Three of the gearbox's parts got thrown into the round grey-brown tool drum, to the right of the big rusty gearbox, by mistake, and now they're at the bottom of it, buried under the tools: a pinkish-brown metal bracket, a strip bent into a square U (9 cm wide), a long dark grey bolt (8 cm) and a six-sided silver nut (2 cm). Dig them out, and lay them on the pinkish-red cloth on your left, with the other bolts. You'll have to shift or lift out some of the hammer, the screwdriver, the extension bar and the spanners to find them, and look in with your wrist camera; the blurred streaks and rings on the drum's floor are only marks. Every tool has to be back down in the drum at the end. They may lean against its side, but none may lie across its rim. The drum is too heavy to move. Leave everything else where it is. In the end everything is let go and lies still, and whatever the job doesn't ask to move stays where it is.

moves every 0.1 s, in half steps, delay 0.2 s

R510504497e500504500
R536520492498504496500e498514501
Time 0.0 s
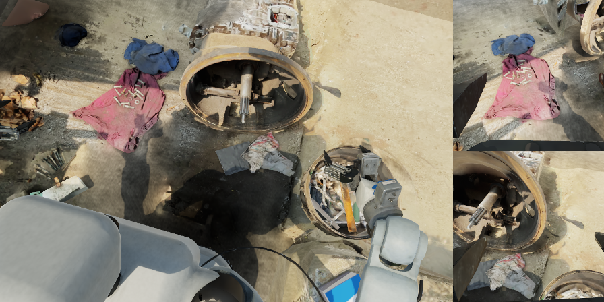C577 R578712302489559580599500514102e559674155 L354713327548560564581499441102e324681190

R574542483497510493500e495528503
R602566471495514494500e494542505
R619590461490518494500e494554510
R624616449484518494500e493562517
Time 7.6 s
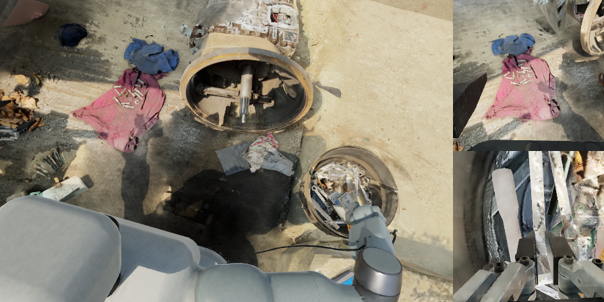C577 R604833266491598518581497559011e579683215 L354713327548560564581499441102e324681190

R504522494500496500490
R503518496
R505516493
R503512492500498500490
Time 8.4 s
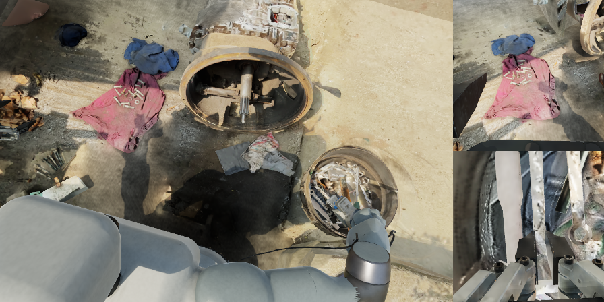C577 R605839264489598519576496565011e577689218 L354713327548560564581499441102e324681190

R503504496499500498514
R503502496499500498509
R501500497500500500507
hold
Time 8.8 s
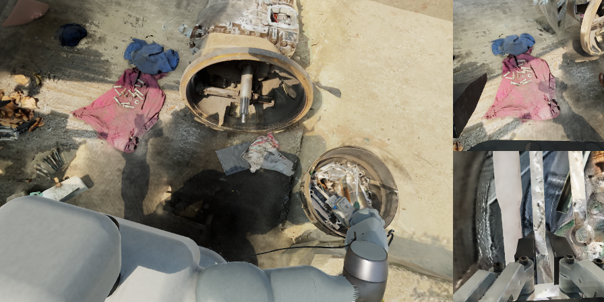C577 R605840264489598519576496565015e577690219 L354713327548560564581499441102e324681190

R498500496
R500502496
R500502496
R498500496
hold
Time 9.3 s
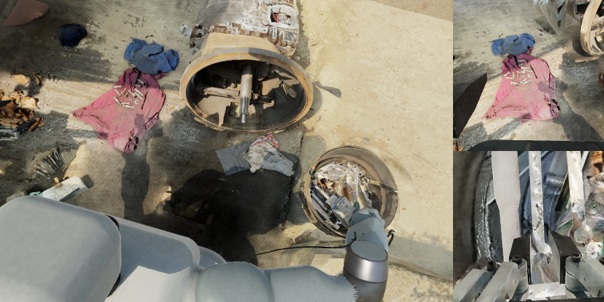C577 R605840264489598519576496565019e577690218 L354713327548560564581499441102e324681190

hold
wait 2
R504468500496498497500
R509436500494498496500
R516426528488496488500
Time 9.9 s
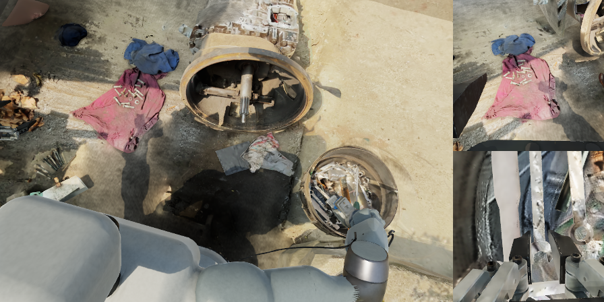C577 R605839264490598518576496565019e577688218 L354713327548560564581499441102e324681190

R517434558482490482500
R505450575486490485500
R508466558489494487500
R505484529495496494500
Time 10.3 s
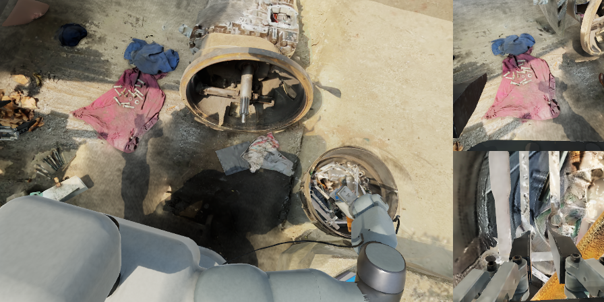C577 R609827267499600506573497569019e580679217 L354713327548560564581499441102e324681190

R503492516
R504498503
R504498505
R504496505
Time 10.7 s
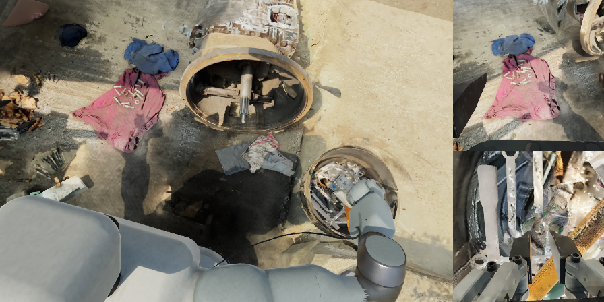C577 R609824272503600502571497571019e580678221 L354713327548560564581499441102e324681190

R504498505
R504498505
hold
hold
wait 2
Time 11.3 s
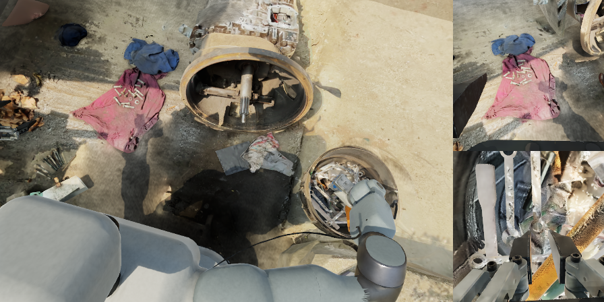C577 R610824272503600502571496571019e579679221 L354713327548560564581499441102e324681190

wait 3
R499520503
R497542504
R496550497
R504546494
R508542494
R506542495
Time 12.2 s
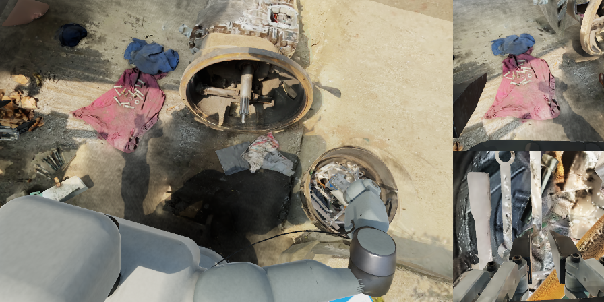C577 R609831274502600503571496571019e578684225 L354713327548560564581499441102e324681190

R505530493
R505518493
R506510495
R503508496
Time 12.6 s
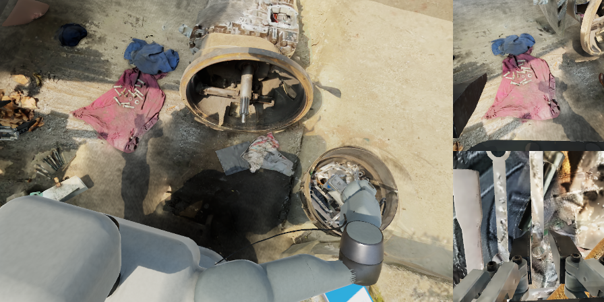C577 R609838274503600502571496571019e575689229 L354713327548560564581499441102e324681190

R500506496
R500506496
R498504496500500500481
R498502496500500500481
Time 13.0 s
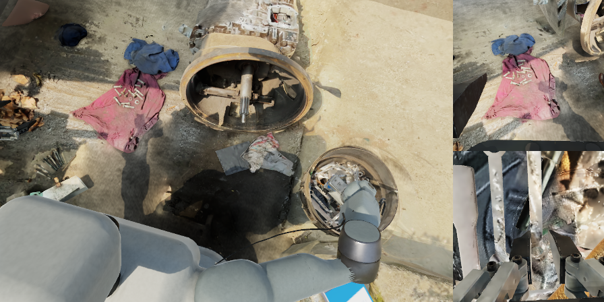C577 R610839274503600502571496571019e575691230 L354713327548560564581499441102e324681190

R497502495498500501489
R499502494498500501489
R500502496500500500489
R490482478500504500490
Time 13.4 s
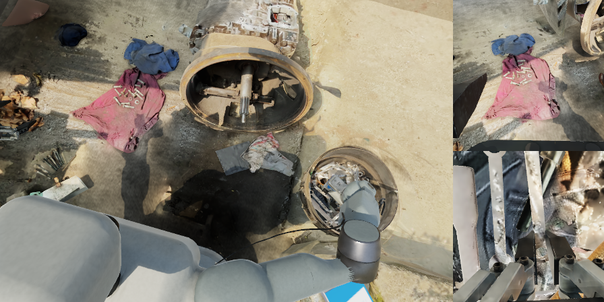C577 R610839274503600502571496571011e575690229 L354713327548560564581499441102e324681190

R481464460501508502490
R479478466504508503490
R475502481504504505490e505496469
R476510487e499506480
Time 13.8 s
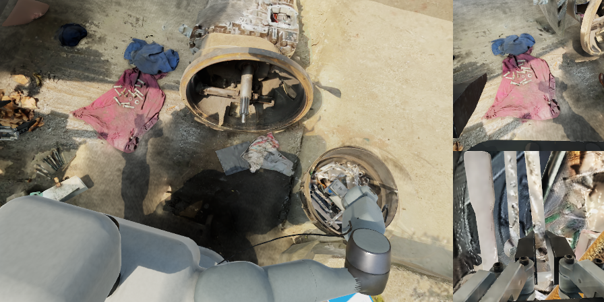C577 R609835268503600503574496568011e577686224 L354713327548560564581499441102e324681190

R489506485501504502490
R493506490
R491506491
R495504494
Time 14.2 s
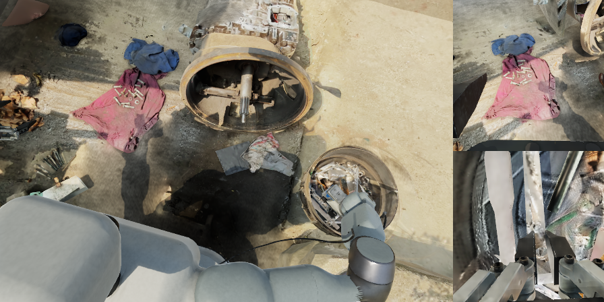C577 R606837265502600504575496566011e578686220 L354713327548560564581499441102e324681190

R496504497
R498506501
R499508503
R499508503
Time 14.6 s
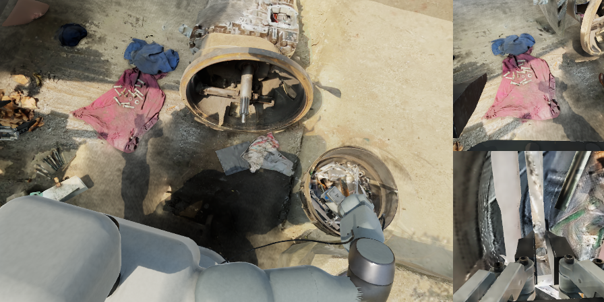C577 R605838264502600504575496566011e578686219 L354713327548560564581499441102e324681190

R499504503501502502514
R499502503501502502508
R501500502500500500506
hold
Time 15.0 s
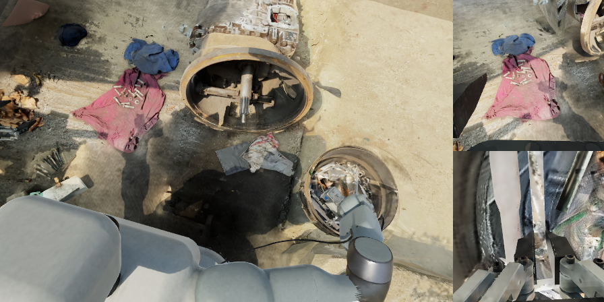C577 R605839264501600504576496565016e577687220 L354713327548560564581499441102e324681190

hold
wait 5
R499468507499506503500
R498436514498512505500
R503436539499522507500
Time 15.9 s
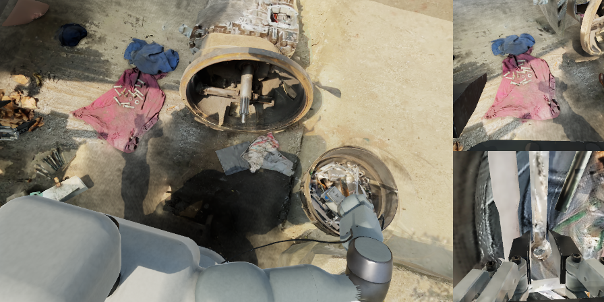C577 R605838264501600504576497565019e578686220 L354713327548560564581499441102e324681190

R497456555496530511500
R500474555497528508500
R511480541498522505500
R509486524497516504500
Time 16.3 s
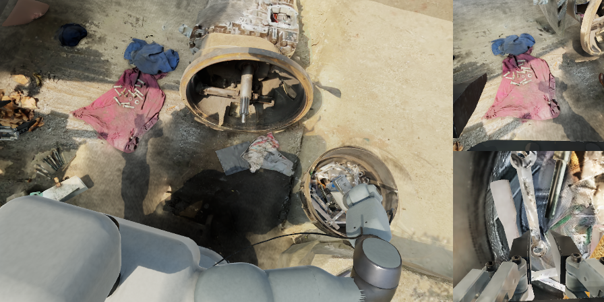C577 R604828271495600501586504551019e579682220 L354713327548560564581499441102e324681190

R509488523499514503500
R506492517499510503500
R506494513498508501500
R504494513498508501500
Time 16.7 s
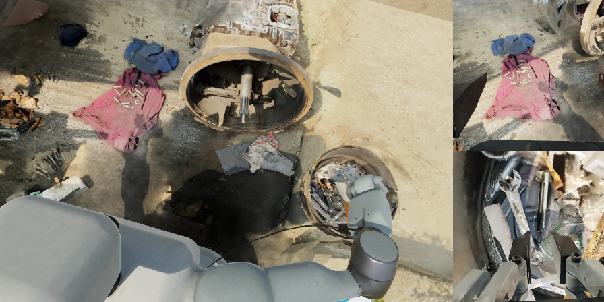C577 R604825276492600500591508541019e578684223 L354713327548560564581499441102e324681190

R503492516499508503500
R505492515499508503500
R507492514501508502500
R504496509
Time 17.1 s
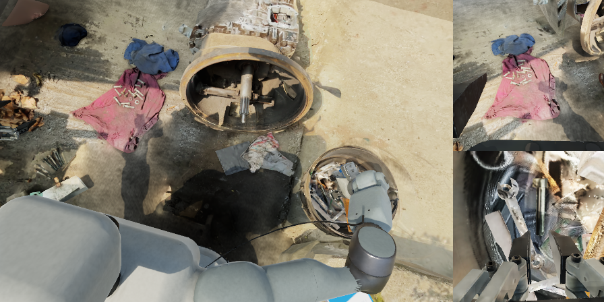C577 R604824278490599499593510536019e577685226 L354713327548560564581499441102e324681190

R504498503
hold
hold
hold
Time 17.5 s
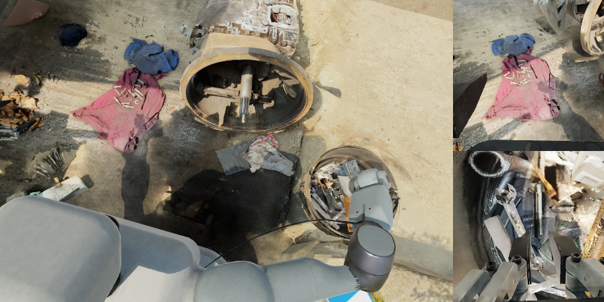C577 R604824280489599499593510534019e577686227 L354713327548560564581499441102e324681190

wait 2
R502522499
R501546497
R496556495
R499552494
R503546496
R500544496
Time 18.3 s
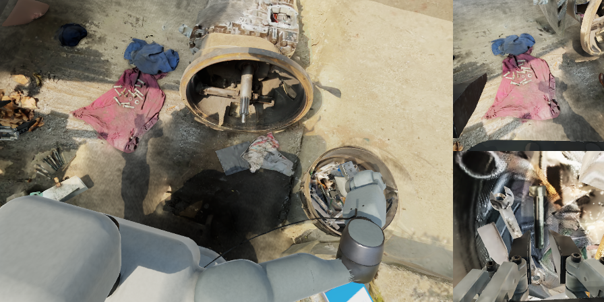C577 R604832280489599500593511534019e574691230 L354713327548560564581499441102e324681190

R500530496
R500520496
R502510499
R497508499
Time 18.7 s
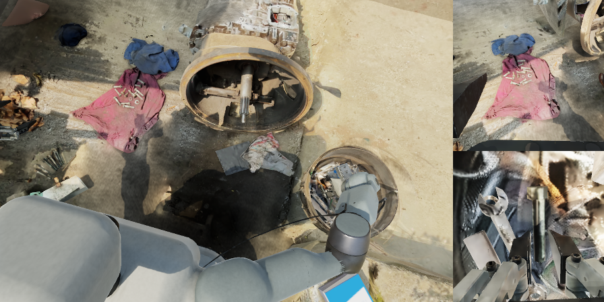C577 R603839280489599500594510534019e570698234 L354713327548560564581499441102e324681190

R499506498
R499506498
R497504499498500501481
R497502499500500500481
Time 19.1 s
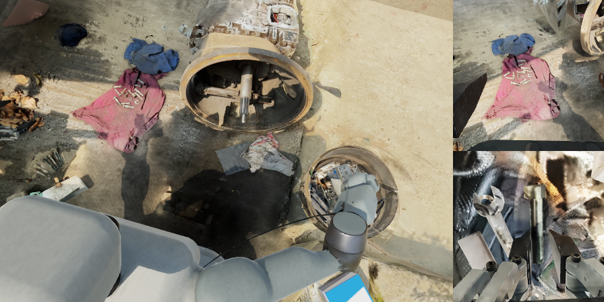C577 R604840280490599500594510534019e570699235 L354713327548560564581499441102e324681190

R500500500500500500489
R499500498500500500489
R497500499500500500489
R502470499
